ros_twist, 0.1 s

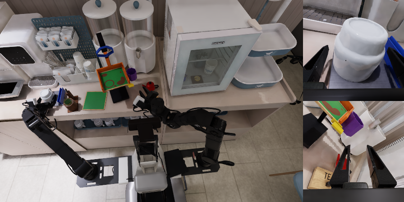R 326 -5 222, 92 39 -7, 31 -60 73, 28. L 470 623 39, 100 -7 -5, -6 -98 19, 99. Camera -162 -17 917, 51 -4 -86, -10 -100 -2

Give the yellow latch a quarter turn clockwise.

right_twist: {linear: {x: 0.024, y: 0.037, z: -0.025}, angular: {x: -0.55, y: -0.27, z: -0.07}}
right_gripper: {position: 0.026}
left_twist: {linear: {x: -0.134, y: 0.001, z: 0.067}, angular: {x: -0.05, y: 0.33, z: -0.02}}
left_gripper: {position: 0.100}
